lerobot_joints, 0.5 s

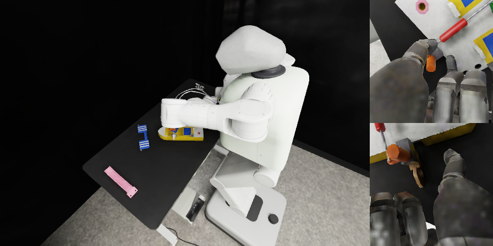R joints 102 -52 -56 112 125 -28 -4, 262 -133 64, 56 49 -67, 79 -55 26, 93, tips -62 -46 199, -62 -158 197, -24 -79 96, -4 -83 91, 16 -88 80. L joints 94 -15 -31 104 -109 24 -27, 305 -62 102, 17 23 -96, 59 -81 -9, 27, tips -44 76 197, -43 111 196, -25 76 100, -5 79 94, 14 83 85. Camera -22 656 935, 36 -57 -74, -84 -54 0
{"right_j1.pos": 102.5, "right_j2.pos": -51.8, "right_j3.pos": -55.8, "right_j4.pos": 112.1, "right_j5.pos": 125.4, "right_j6.pos": -28.4, "right_j7.pos": -4.3, "right_grip.pos": 98, "right_thumb_x.pos": -61.9, "right_thumb_y.pos": -45.7, "right_thumb_z.pos": 198.6, "right_index_x.pos": -62.5, "right_index_y.pos": -158.4, "right_index_z.pos": 196.8, "right_middle_x.pos": -23.9, "right_middle_y.pos": -78.6, "right_middle_z.pos": 96.1, "right_ring_x.pos": -4.4, "right_ring_y.pos": -82.7, "right_ring_z.pos": 90.5, "right_little_x.pos": 16.4, "right_little_y.pos": -88.1, "right_little_z.pos": 79.7, "left_j1.pos": 93.8, "left_j2.pos": -14.5, "left_j3.pos": -31.4, "left_j4.pos": 104.3, "left_j5.pos": -109.0, "left_j6.pos": 23.9, "left_j7.pos": -27.5, "left_grip.pos": 29, "left_thumb_x.pos": -44.1, "left_thumb_y.pos": 76.1, "left_thumb_z.pos": 196.6, "left_index_x.pos": -43.1, "left_index_y.pos": 110.6, "left_index_z.pos": 196.0, "left_middle_x.pos": -24.9, "left_middle_y.pos": 76.5, "left_middle_z.pos": 99.5, "left_ring_x.pos": -4.7, "left_ring_y.pos": 78.7, "left_ring_z.pos": 94.2, "left_little_x.pos": 14.1, "left_little_y.pos": 82.5, "left_little_z.pos": 84.6}

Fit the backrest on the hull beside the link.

{"right_j1.pos": 102.5, "right_j2.pos": -51.8, "right_j3.pos": -55.8, "right_j4.pos": 112.1, "right_j5.pos": 125.4, "right_j6.pos": -28.4, "right_j7.pos": -4.3, "right_grip.pos": 100, "right_thumb_x.pos": -61.7, "right_thumb_y.pos": -46.4, "right_thumb_z.pos": 198.8, "right_index_x.pos": -62.2, "right_index_y.pos": -157.9, "right_index_z.pos": 197.0, "right_middle_x.pos": -23.9, "right_middle_y.pos": -78.6, "right_middle_z.pos": 96.1, "right_ring_x.pos": -4.3, "right_ring_y.pos": -82.5, "right_ring_z.pos": 90.7, "right_little_x.pos": 16.3, "right_little_y.pos": -88.2, "right_little_z.pos": 79.6, "left_j1.pos": 94.4, "left_j2.pos": -17.8, "left_j3.pos": -31.2, "left_j4.pos": 106.0, "left_j5.pos": -108.5, "left_j6.pos": 23.5, "left_j7.pos": -28.5, "left_grip.pos": 39, "left_thumb_x.pos": -45.6, "left_thumb_y.pos": 73.0, "left_thumb_z.pos": 197.7, "left_index_x.pos": -44.5, "left_index_y.pos": 114.7, "left_index_z.pos": 197.3, "left_middle_x.pos": -24.9, "left_middle_y.pos": 76.5, "left_middle_z.pos": 99.5, "left_ring_x.pos": -4.8, "left_ring_y.pos": 78.7, "left_ring_z.pos": 94.1, "left_little_x.pos": 14.1, "left_little_y.pos": 82.5, "left_little_z.pos": 84.6}
